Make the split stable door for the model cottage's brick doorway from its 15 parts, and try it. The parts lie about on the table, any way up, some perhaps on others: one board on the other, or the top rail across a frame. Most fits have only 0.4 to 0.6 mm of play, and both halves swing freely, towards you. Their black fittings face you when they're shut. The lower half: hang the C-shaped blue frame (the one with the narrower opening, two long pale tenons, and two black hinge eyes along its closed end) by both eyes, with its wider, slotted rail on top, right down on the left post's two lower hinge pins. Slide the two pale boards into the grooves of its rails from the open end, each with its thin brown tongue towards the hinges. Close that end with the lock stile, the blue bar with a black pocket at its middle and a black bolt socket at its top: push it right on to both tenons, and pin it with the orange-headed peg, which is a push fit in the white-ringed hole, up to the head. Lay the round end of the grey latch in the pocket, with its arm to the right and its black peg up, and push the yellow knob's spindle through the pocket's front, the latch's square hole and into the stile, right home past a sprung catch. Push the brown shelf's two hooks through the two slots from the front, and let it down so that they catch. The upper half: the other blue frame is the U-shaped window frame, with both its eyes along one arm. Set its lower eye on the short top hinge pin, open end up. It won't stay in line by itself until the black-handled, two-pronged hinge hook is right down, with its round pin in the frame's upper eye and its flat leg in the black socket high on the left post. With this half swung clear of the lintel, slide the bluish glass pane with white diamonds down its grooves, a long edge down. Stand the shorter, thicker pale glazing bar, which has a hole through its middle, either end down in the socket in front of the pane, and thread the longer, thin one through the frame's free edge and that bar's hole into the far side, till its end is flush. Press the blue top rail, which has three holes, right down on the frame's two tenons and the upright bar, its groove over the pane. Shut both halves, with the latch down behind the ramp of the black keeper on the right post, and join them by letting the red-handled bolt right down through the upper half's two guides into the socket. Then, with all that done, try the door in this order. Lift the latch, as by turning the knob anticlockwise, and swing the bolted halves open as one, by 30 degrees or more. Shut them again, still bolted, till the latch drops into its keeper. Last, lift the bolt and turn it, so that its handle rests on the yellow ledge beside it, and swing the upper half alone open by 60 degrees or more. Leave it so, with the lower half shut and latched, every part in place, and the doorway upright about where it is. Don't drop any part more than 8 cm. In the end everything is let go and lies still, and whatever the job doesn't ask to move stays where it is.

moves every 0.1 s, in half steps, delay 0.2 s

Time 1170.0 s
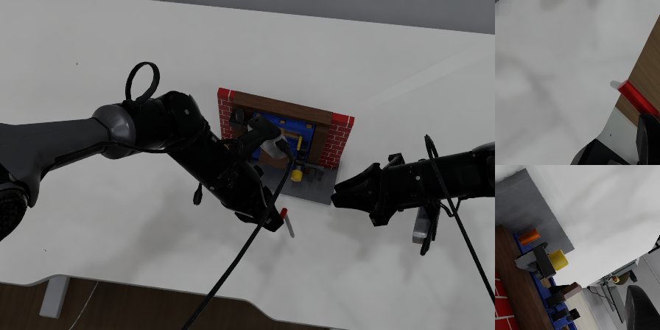C567 R537689318420560508458455421015 L509682307551582472543448426008

R546508542497516496500 L530448603560480536493
R525510521498508498500 L534436602558474526493
R513510504 L530444585548474513493
R508510501 L526454569541476506493
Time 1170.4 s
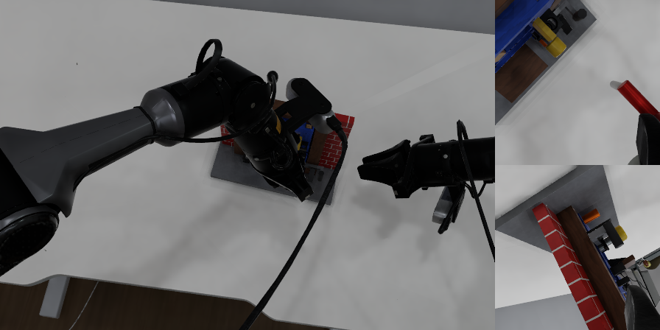C567 R544689326422560517450455426015 L514673322530595502556484418008

R508510501 L516490544525484503493
R508510503 L513520524514492500493
R508508501 L512522514508496499493
R506506501 L511514509506498497493
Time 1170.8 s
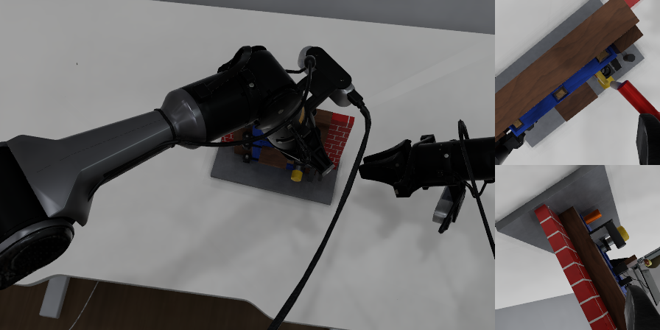C567 R544689326422560516450455426015 L516669329525595519563499422008

R504504501 L509510505
L506506503
L506506503
L507506505
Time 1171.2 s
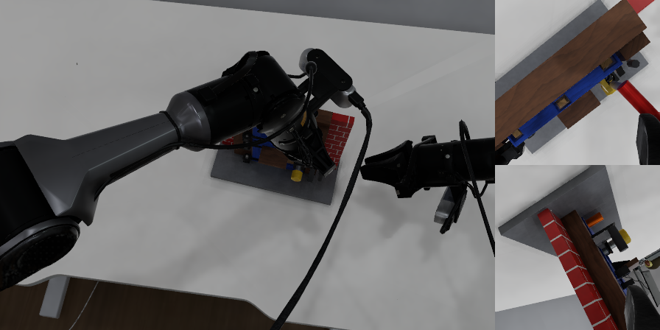C567 R545690326422560516450454426015 L517670330526595520564499423008

L506504503
L504500501
hold
hold
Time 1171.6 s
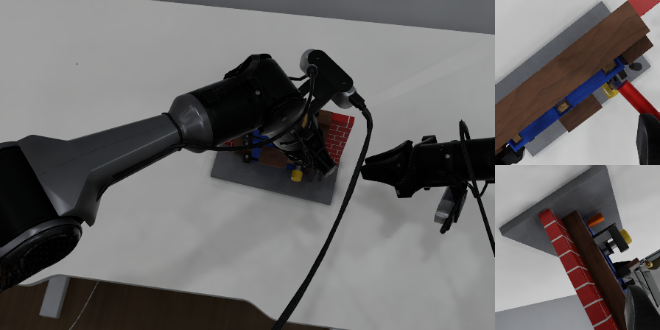C567 R545690326422561516450455427015 L517671330526594521564500423008

hold
hold
L502500498504496499506
L502502498508494499500
L502502498506494499500
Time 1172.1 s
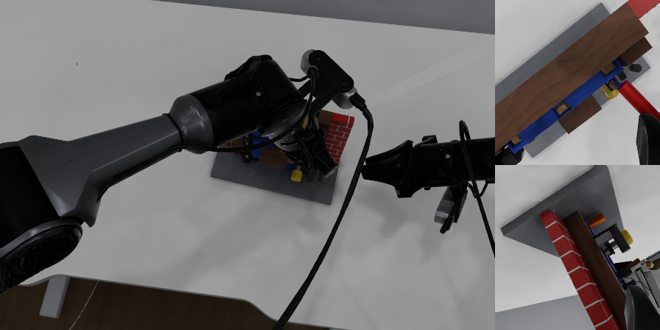C567 R545690326422561516449455427015 L517672330526594522564501423008

L500496500
L501492504
L498494502
L498496502
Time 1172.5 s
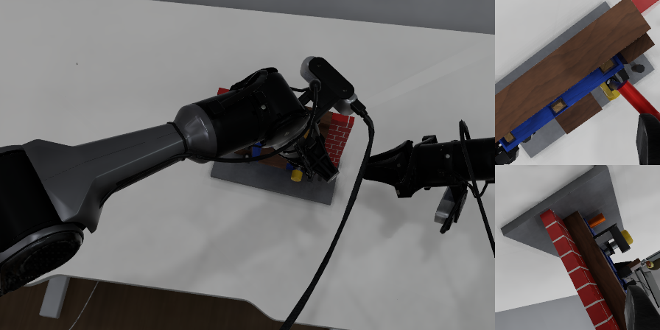C567 R545690326422561516449455427015 L517673330525594525566503425008

L498498502
L499498504
L499498504
L499500504
